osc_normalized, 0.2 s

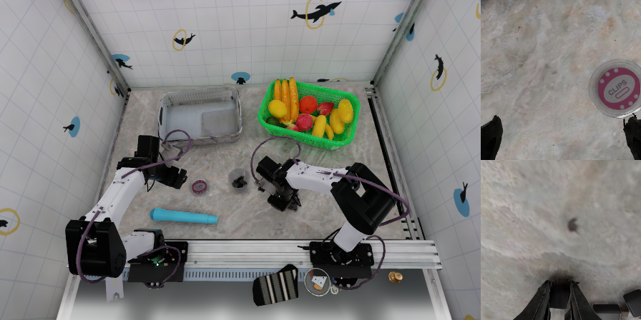R 174 -121 16, -1 0 -100, 80 -59 0, 15. L 255 264 98, 37 -17 -91, -41 -91 0, 92. Camera -176 -29 971, 48 5 -87, 2 -100 -5

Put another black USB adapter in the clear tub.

[0.001, 0.001, 0.122, 0.000, 0.000, 0.000, 0.93, 0.000, 0.000, 0.000, 0.000, 0.000, 0.000, -1.00]
